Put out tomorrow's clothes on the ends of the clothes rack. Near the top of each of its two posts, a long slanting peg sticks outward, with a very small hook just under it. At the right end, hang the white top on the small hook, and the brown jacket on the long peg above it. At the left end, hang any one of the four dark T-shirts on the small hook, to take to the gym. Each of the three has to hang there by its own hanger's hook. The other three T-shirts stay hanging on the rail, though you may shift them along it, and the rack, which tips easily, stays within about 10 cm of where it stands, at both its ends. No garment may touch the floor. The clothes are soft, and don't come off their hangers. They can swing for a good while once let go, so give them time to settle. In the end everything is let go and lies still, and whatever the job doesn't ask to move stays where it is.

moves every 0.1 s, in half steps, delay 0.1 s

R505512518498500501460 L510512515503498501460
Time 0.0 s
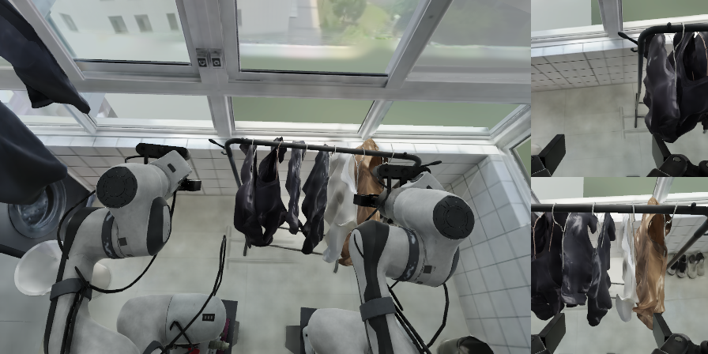C561 R582682332505588548600499492088e554636183 L439682344501588548600504492088e446636192

R508524534497502499460 L521522532504496503460
R516550571496502500460 L540546565508494503460
R523572603493504499460 L558568592509490504460
R532598634491504500463 L577596616513488504462
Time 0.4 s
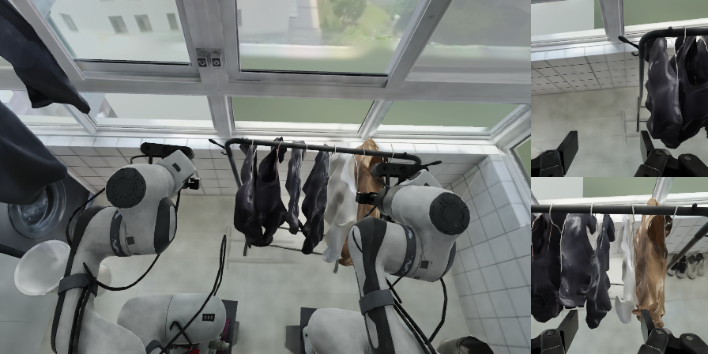C561 R583685336505588548600499492062e555632188 L441685348499586551600506493062e447633195

R540616657489504501472 L592614632513488504471
R547626671488502504482 L600630638514492502480
R553628679491500505491 L599638640516494501490
R558632684494496505500 L598644639515496499500
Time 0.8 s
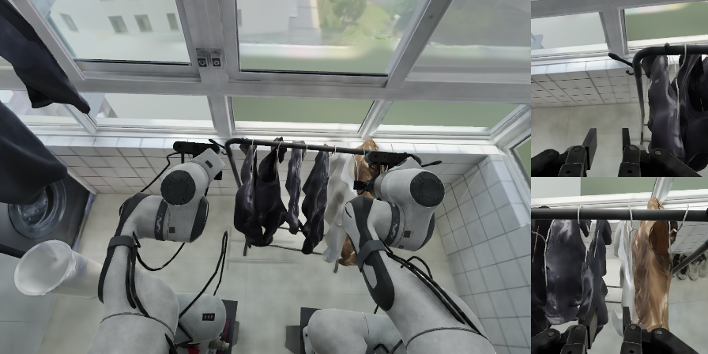C561 R587701354505589546600499491029e560616211 L454699365494580559600510498029e452620214

R563636681499492503500 L600646638512500496500
R562628661510488502500 L614642635506506490500
R551592618510490497500 L593596607504506487500e552490703
R545570592513490495500 L608594611502510481500e540510702
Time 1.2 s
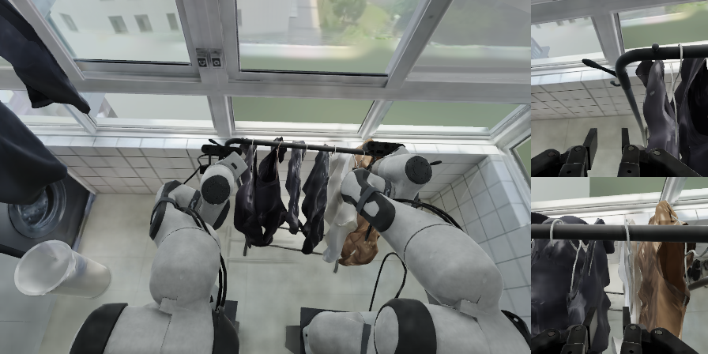C561 R593720375499588547600504494029e567608244 L464719380491577563599513498029e466611244

R538548570515492495500 L589564587503508483500e519512647
R527526553525492492500 L599566584499512480500e504516644
R525512541525494492500 L610570583495514478500e494524647
R519506528526494489500 L590552566496510479500e486518613
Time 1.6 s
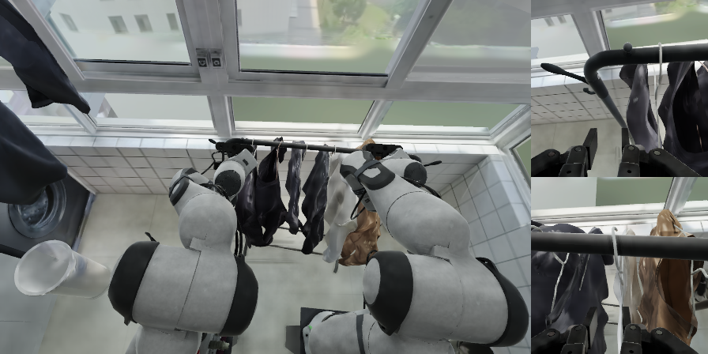C561 R597729383498585553600505497029e566610261 L474730390496578563599510494029e472613264

R515500521520496490500 L585542560497510481500e483518599
R514494520512498489500 L578534557497508481500e483518585
R514492518507500492500 L558518542499506485500
R513492516504500494500 L538502530502502490500
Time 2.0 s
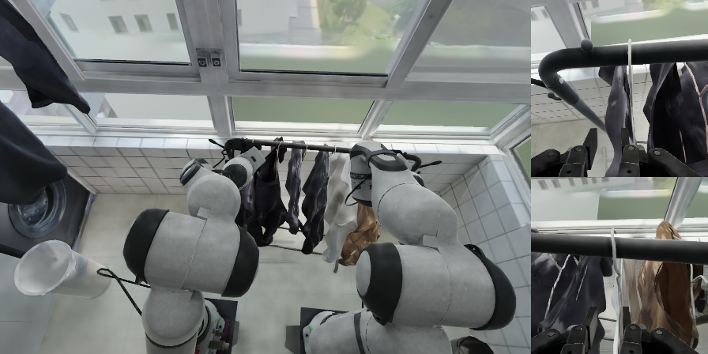C561 R597730384498580560600503499029e565610265 L484738396504580560599504489029e472615277

R512492514502500495500 L521492519503500492500
R511494512502500495500 L519492511502500495500
R510496511 L517494507
R506498508 L514492506
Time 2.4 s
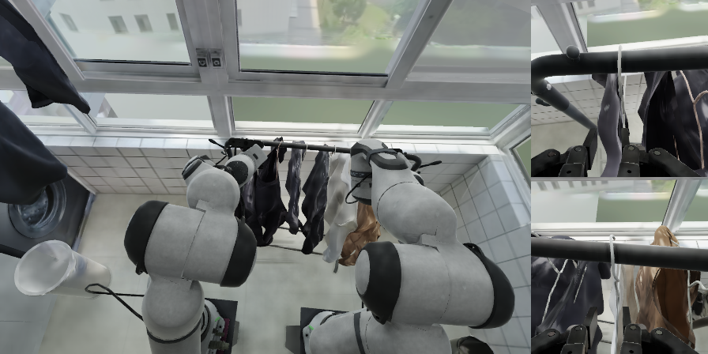C561 R598729385500579561600501499029e564611265 L486739399505580560599502489029e471616281

R505500504 L509492504
L506494504
hold
hold
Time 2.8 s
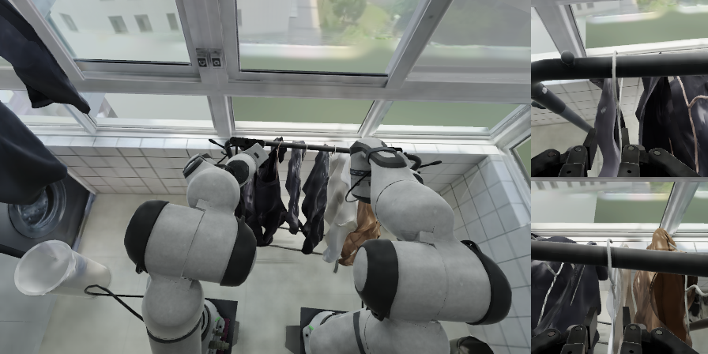C561 R599729386501579561600500499029e564611266 L488738400506579561599501489029e471616281

hold
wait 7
R500514509 L503516505
R500528518500502500500 L510530515500498500500
R501546533 L513548529500496500500
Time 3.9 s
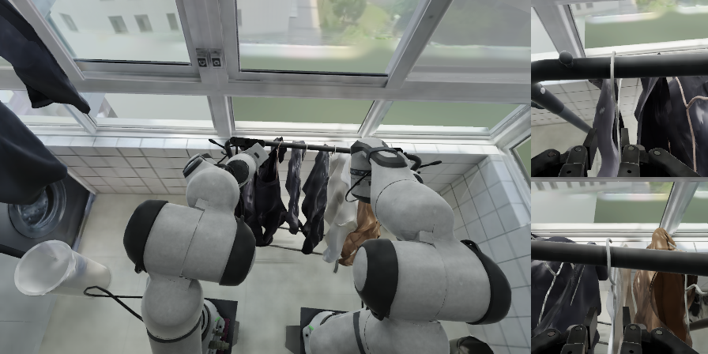C561 R599729386501579562600500499029e564611267 L488739399507579561599500489029e471617282

R503562546499502498500 L514562545503494501500
R503574555497502499500 L511572557504494503500
R501580560 L509578563502496504500
R503576559498502501500 L507574562502496504500
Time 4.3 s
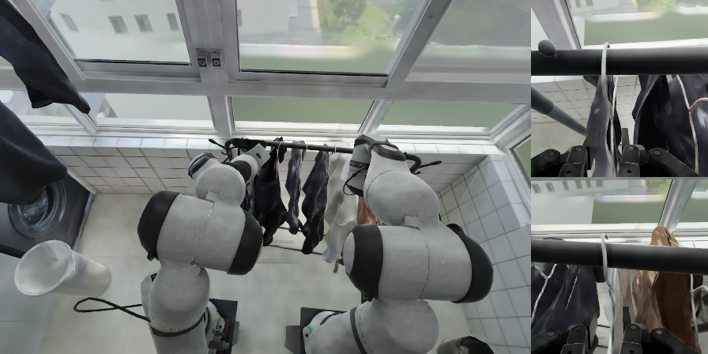C561 R599736390502578562600500497029e561614275 L490745403507579560600498490029e474620288

R503568555 L505566558
R505548540 L503546546
R504528529 L503530532
R504514521501500502471 L502516521504500503471
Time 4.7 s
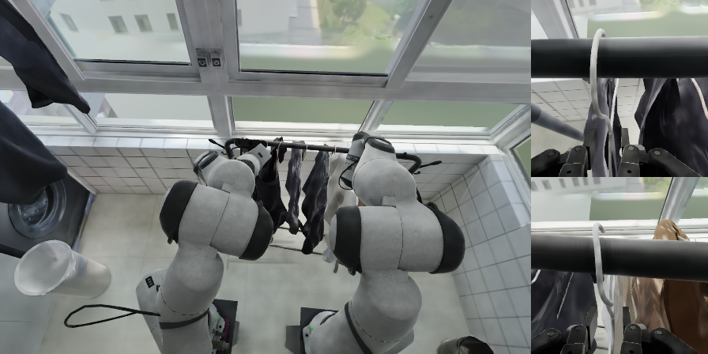C561 R599744395504579561600499495029e558619285 L491753408506580560600499492029e479626295

R501506515501500502471 L503510514503500501471
R501502511502500504474 L502508513503500501474
R499504507502498504483 L500508509501500502483
R500506504501498502493 L499506507501500502493
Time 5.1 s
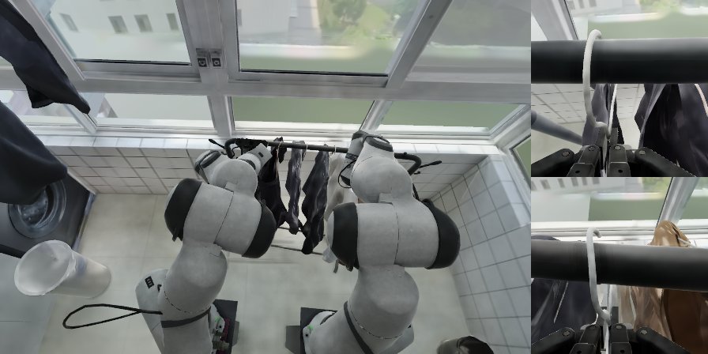C561 R599745397504579561600499495007e558620287 L491754410506579561600499491007e480628296

R500506504499498503495 L498506505501500502495
R501506502499500503495 L497506504501500502495
R501506502498500501495 L498506501501500502495
R502506499 L497506499
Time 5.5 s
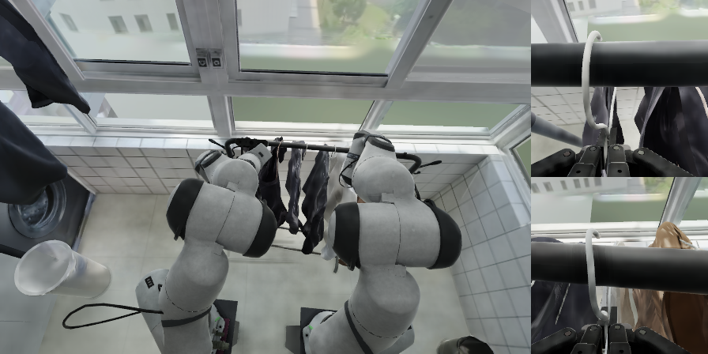C561 R599745397503578562600500496006e559620287 L491754411506579562600499491006e481629297

R502506499 L498506496
R502506499 L498506496
R502506499 L500506496
R503490496 L498490492
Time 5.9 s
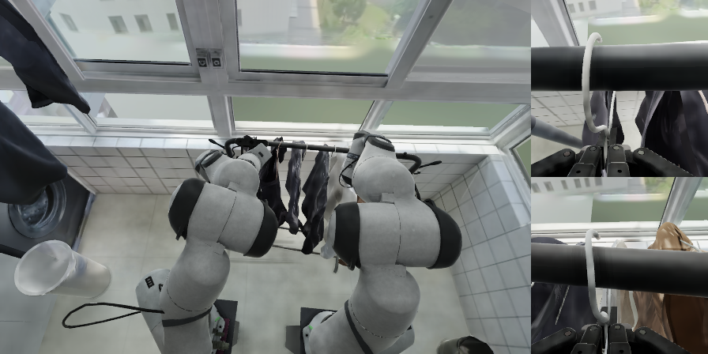C561 R599745398502579562600500496006e559620287 L491754411506578562600500491006e481629297

R501474493 L499474489
R502460490 L500460487
R499446485 L499444485
R494440471 L499438471
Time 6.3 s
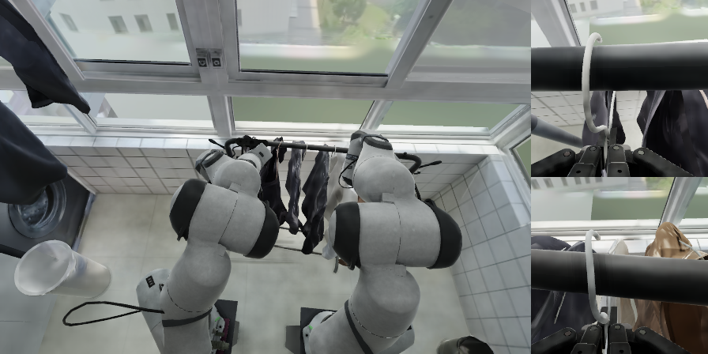C561 R600745398502580560600500497006e559620287 L491754411504578562600501491006e482629296

R492434457 L498432461
R489434429 L494436431
R484436407507500501495 L493444407
R482440395505500502495 L493456394495500496495
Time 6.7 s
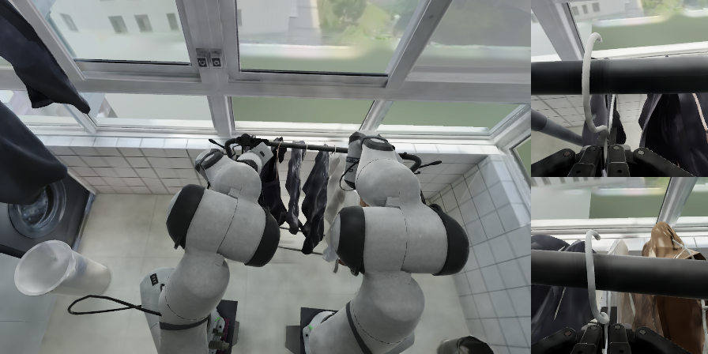C561 R601742395503581559600499495006e560618283 L490748408503578563600503492006e482626291

R479446389507498501495 L495466388495500494495
R482454408 L497476414495502494495
R483464428 L498484438495504494495
R485472445 L497488463496504493495
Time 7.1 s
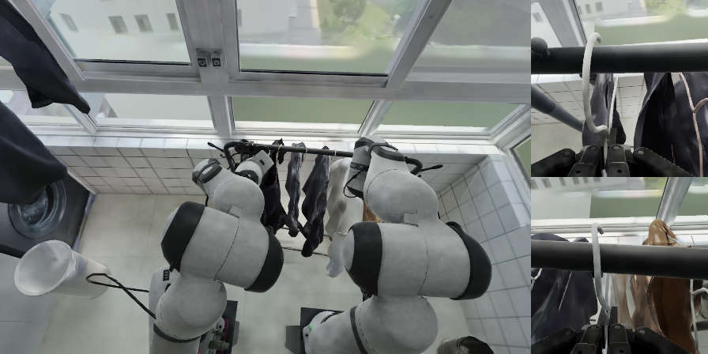C561 R600737386503580560600500495006e562614274 L490745397502578563600503493006e483621281

R487480457 L495486478496504493495
R489478470 L497484486499504494495
R491474478 L500484487499504494495
R490470485 L503486487499504494495
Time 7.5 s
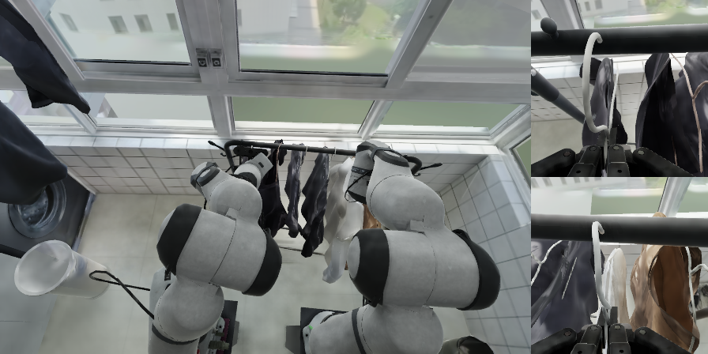C561 R600738381503580560600500496006e563612271 L489745395502579562600503493006e482620279

R489470492 L506488490499504494495
R490476498 L508490494
R494486501 L506492499
R499496503 L504496503
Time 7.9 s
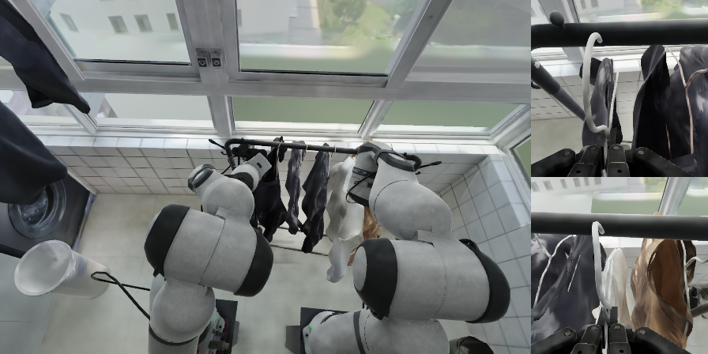C561 R599734380503579562600500496006e564611267 L489743393505579561600500492006e478618279

R501504502 L500500504
R504508503 L498502505
R504508503 L497504504
R505508504 L497504504
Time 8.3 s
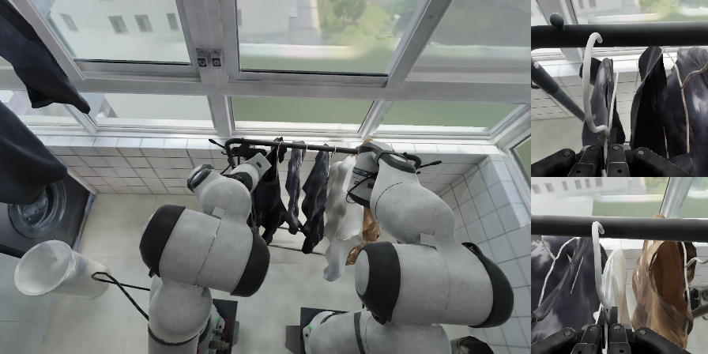C561 R598733379502578562600500496006e564611265 L490743393506579561600499491006e477617278

R505506504 L498504505
R505506504 L500504504
R505506504 L500504504
R505504504 L502502504
